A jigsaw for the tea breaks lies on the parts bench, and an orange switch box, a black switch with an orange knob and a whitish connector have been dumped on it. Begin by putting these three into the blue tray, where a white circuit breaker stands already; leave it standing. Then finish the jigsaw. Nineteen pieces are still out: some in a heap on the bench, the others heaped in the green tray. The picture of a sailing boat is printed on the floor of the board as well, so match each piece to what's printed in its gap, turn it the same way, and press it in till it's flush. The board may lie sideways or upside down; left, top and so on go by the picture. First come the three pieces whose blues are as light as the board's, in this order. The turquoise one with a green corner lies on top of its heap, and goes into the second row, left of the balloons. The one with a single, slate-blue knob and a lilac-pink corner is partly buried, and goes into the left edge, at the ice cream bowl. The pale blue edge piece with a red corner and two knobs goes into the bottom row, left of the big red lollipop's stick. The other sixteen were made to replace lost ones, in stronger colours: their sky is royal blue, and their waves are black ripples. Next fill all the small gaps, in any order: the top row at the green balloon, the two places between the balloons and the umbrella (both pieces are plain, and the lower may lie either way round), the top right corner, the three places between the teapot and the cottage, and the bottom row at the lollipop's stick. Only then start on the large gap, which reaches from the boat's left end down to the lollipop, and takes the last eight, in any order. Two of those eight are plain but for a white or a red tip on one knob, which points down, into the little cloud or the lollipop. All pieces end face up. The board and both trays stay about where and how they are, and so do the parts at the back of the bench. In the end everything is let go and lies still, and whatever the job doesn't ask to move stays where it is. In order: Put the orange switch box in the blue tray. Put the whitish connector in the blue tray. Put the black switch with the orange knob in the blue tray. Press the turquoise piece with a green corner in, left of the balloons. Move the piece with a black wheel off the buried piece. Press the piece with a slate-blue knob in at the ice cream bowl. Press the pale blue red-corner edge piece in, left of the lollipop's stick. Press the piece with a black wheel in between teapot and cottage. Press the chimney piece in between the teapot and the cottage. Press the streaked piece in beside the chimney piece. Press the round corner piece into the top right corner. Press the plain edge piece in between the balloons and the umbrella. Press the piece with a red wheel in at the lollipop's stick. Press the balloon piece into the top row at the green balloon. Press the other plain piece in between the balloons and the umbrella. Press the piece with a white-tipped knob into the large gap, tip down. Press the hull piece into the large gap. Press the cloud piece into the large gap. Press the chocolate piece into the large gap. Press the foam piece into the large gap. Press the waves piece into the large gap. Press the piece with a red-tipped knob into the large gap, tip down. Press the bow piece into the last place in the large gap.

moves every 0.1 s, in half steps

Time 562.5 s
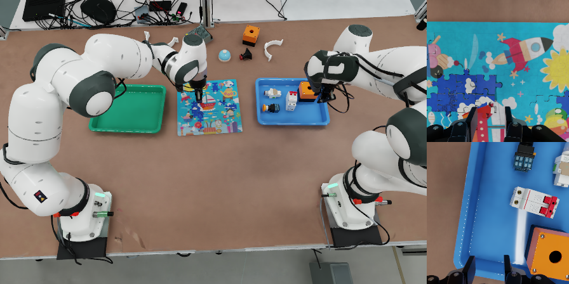C565 R601734407500600500482500598036e599602307 L472760426500600499492501600035e405629352

L490502496
L492510494
L496510498
L502504502
